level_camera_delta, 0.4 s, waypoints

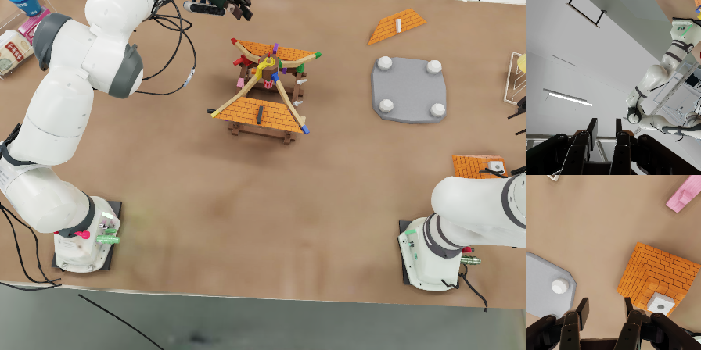R 780 1026 551, -33 94 6, 34 17 -93, 49. L -36 748 700, 53 -12 -84, 74 55 38, 26. Camera 1205, 2 94 35, 100 -2 0

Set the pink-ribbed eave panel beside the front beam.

R599549463489539495501 L502495498495500502501
